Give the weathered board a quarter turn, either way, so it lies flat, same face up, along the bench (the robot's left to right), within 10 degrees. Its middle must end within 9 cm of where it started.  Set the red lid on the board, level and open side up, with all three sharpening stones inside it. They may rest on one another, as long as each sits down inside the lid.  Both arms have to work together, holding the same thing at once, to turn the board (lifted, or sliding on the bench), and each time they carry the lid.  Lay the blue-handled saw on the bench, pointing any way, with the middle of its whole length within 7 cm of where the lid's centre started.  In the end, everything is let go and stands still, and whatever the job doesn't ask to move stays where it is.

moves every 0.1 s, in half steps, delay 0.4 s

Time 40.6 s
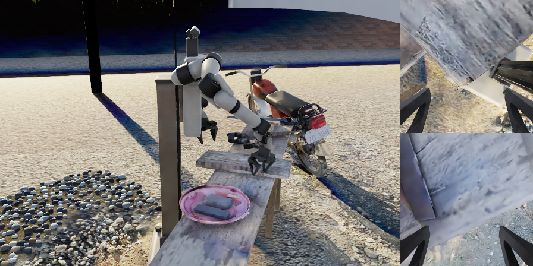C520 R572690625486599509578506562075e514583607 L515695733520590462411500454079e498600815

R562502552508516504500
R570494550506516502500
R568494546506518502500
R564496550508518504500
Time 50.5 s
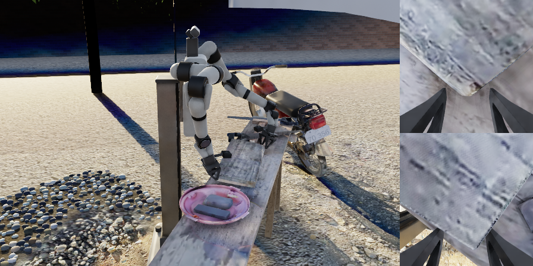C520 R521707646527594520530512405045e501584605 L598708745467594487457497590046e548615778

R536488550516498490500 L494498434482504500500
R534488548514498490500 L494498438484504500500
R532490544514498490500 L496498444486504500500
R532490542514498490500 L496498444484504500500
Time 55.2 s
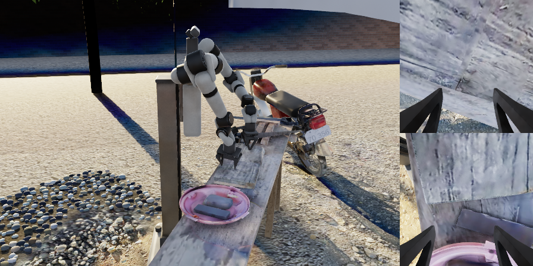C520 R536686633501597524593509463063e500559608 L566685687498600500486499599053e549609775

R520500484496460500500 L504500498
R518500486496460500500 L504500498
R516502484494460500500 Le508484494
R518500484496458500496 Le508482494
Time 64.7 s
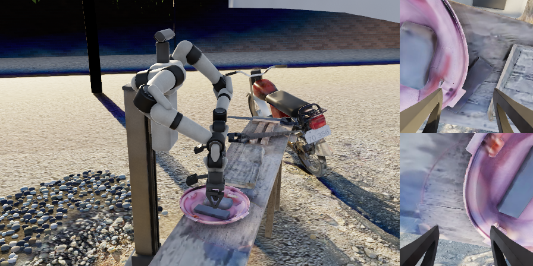C520 R517683545501600501510499600055e457583554 L523684619499600500509500600054e531603706

R493540506 L491538498
R496532501502500500496 L493530497500500500496
R500526500 L495526497
R501524504 L496524499
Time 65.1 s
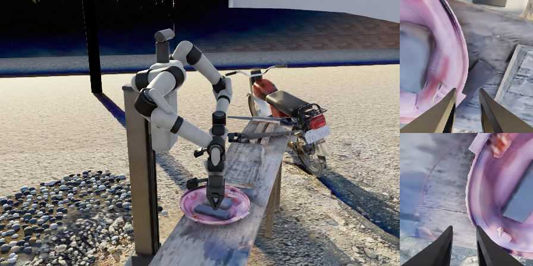C520 R516690545500600500509500600025e457587554 L523690620501600500509500600025e530605705

R503518504 L496520499
R504514501 L496518499
R502514500 L496518499
R502516502 L496518499
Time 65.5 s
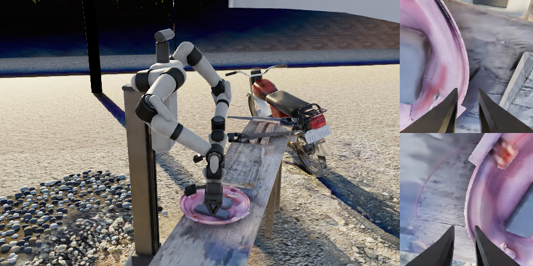C520 R515696545499600500509500600021e458592555 L523695619501600500509500600021e529608703

R502516502 L494518499
R504510501 L496510499
R504502501 L496506501
R504498499
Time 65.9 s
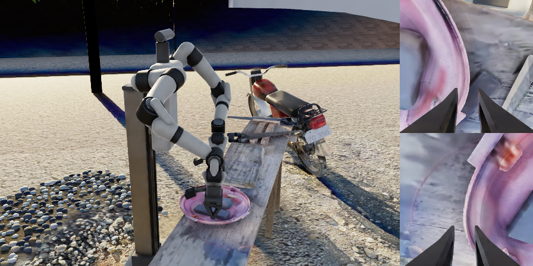C520 R515699545499600500509500600021e458594555 L523698619501600500509500600021e529610702

hold
hold
hold
hold
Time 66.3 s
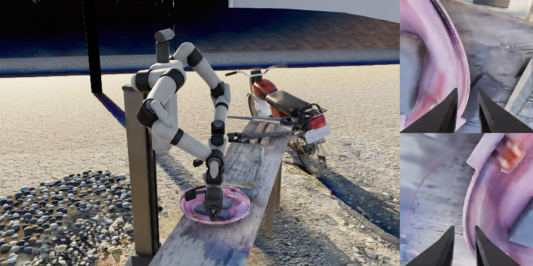C520 R515700545499600500509500600021e459596555 L522700619501600500509500600021e528611702

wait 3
R500506500 L500506500
R498514498 L500514502
R497520496 L500518502
R496522501 L498520502
R498520500 L498522502
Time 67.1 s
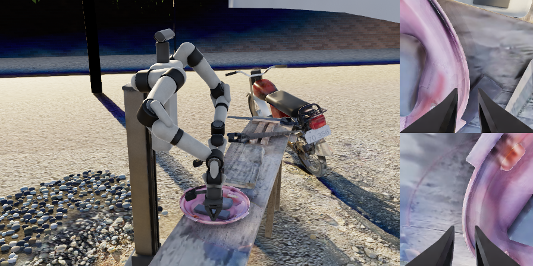C520 R515700545500600501509499600021e459596555 L522700619501600500509500600021e528611702

R498520500 L498522502
R500514500 L498514502
R499508504 L498508502
R500504502 L497504505
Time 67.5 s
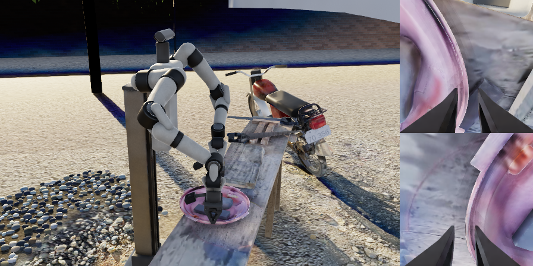C520 R515704544500600501509499600021e459599556 L523705620501600500509500600021e527612701

R500506502 L497502507
R500506502498500500479 L497498505500500500480
R500504502498500500479 L497496505500500500480
R497504496496500501491 L500500508502500502493
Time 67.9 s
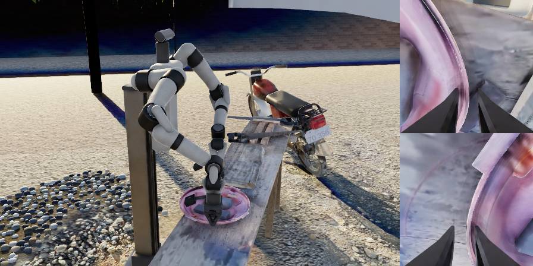C520 R515705544500600501509499600021e459600556 L523705619501600500510500599020e527613701

R494504493 L506500511
R494504493 L504500511
R494504493 L504500511
R494504491 L504502511
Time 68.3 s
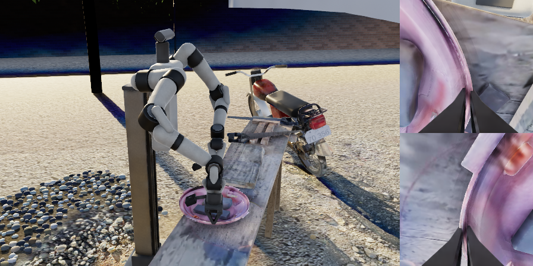C520 R516705546500600502509498600005e459601557 L521704618500600498511502599004e527613701

R494502491 L502506512
R494502493 L502508512
R494502493 L504510511
R500500500500500500496 L500500500500500500497
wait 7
R500488500 L501488504
R501474504 L501476506
R503454504 L502458510
R506438501 L511440506
R513428503 L520432508
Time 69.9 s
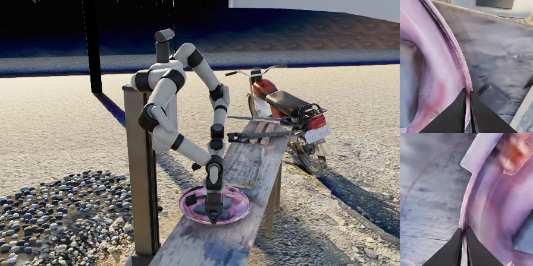C520 R516705546500600502510498600005e459599556 L521704619500600498512502599004e527612702

R514430509 L522434516
R517446523 L525448530
R519456533 L529458539
R520470539 L532472546
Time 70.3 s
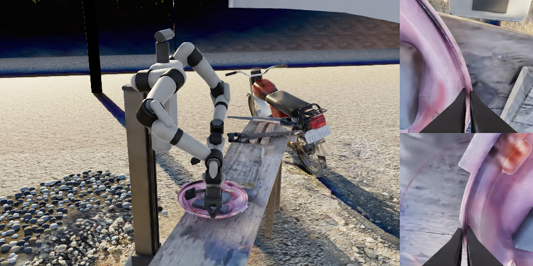C520 R516697549500600503510497599004e458594555 L520696622498600499512501599004e529608706

R521478541 L533482548
R524486546498496500497 L531490551
R524490548 L531492551500496498497
R522490548 L532492553
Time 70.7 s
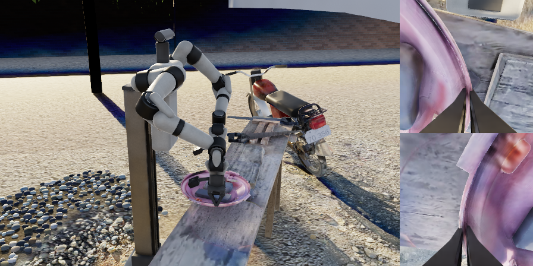C520 R519690557500600503510497599004e459589554 L523689630498600499512501599004e530602714

R522490548 L532492553
R524490548 L534492554
R527490550 L534492554
R528490553498496500497 L534492556
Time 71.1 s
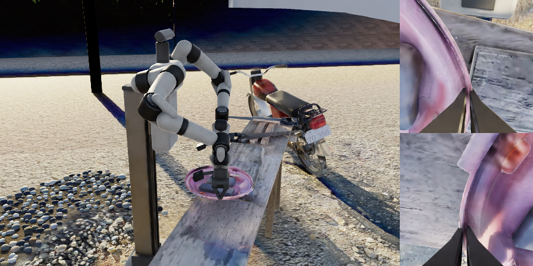C520 R523689567500600503510497599004e461591555 L526689640497600499511501599004e529596722

R528490555 L535492558499496496497
R530490557 L536492562
R533490558498496498497 L536492564
R534490562 L538492565
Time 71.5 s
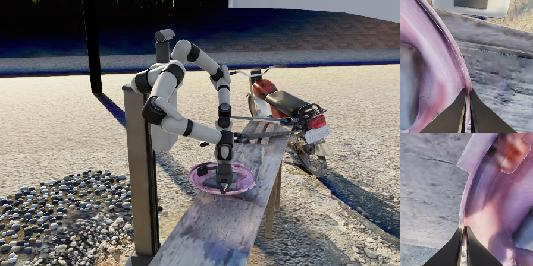C520 R528689578500600503509497600004e464595556 L530689651497600499511501599004e527591729

R536490564 L539492567
R524490538 L531492542
R525490540500496498497 L531492542499498496497
R527492552 L533492550
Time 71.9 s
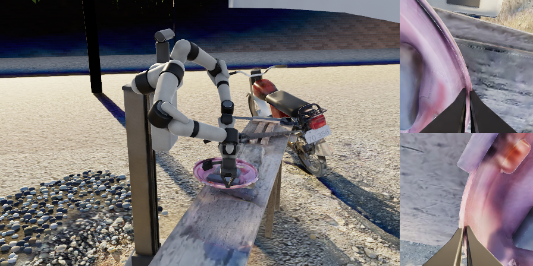C520 R533689591500600502508498600004e469599559 L535688664497600499509502600004e524586736

R528490547 L538492553501496494497
R529488551 L538492555501496494497
R529490557 L537494558
R529490551 L541492559
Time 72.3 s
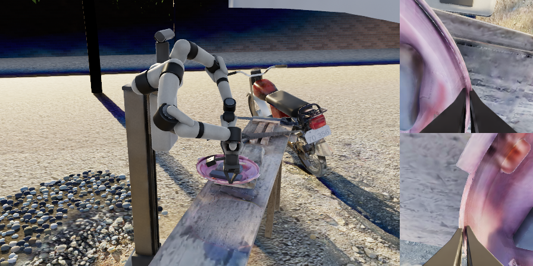C520 R537689600499600502507498600004e474602561 L538688673496600498509503600004e521582740

R530490553500496498497 L539490559
R529490559 L541490559
R528488547 L542490552
R529488551 L540490555
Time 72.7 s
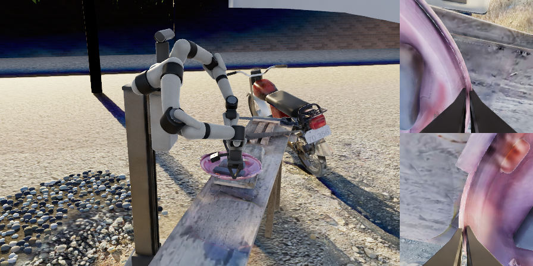C520 R542689612500600502507498600004e480607566 L542689685497600498508502600004e518578744

R527490560 L537492560499498496497
R526490548 L535492552
R527488550500496498497 L534490554
R528492557 L539490557
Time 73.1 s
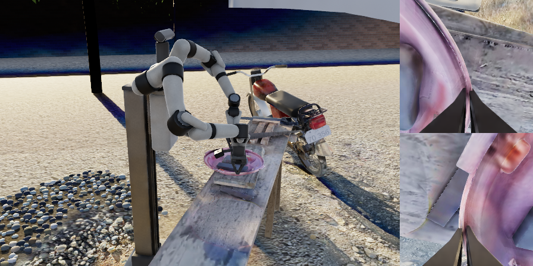C520 R546689620500600502506498600004e485610570 L545689693497600498507502600004e515576747

R524490544 L537490549501498496497
R520500537 L529504541
R520516535 L526518537
R517522531 L525524533
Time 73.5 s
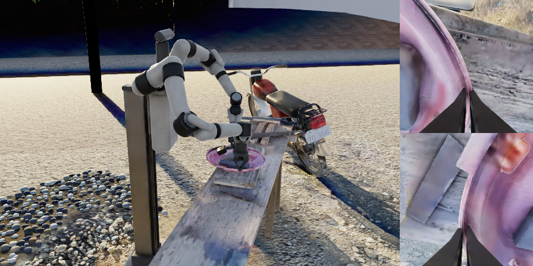C520 R551689632499600502505499600004e491614577 L550689705497600497507503600004e514575748

R508522521 L519524523
R504516507 L514518507
R500512502 L514510499
R502502500500496498531 L516502499499498496531
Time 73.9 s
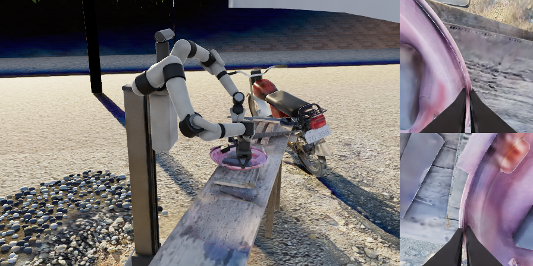C520 R554692640500600502505498600004e495617583 L553692713497600498506502600004e514576748

R500500498500496500531 L516500499499498496531
R500496502500498500523 L513498495499500496523
R502496502502498500505 L506498491
R500494502 L506498491
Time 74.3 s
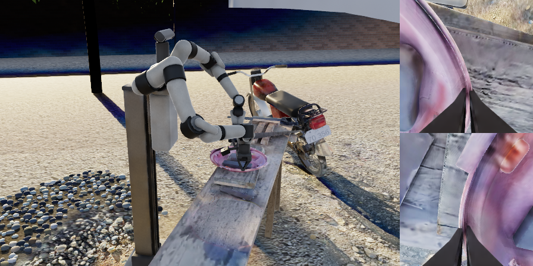C520 R555695641500600501504499600011e496619585 L554695714497600499506502600011e514578748

R500494502 L504498491
R501496504 L502498491
R497460496500502500500 L503476493
R496420493500506500500 L501454496
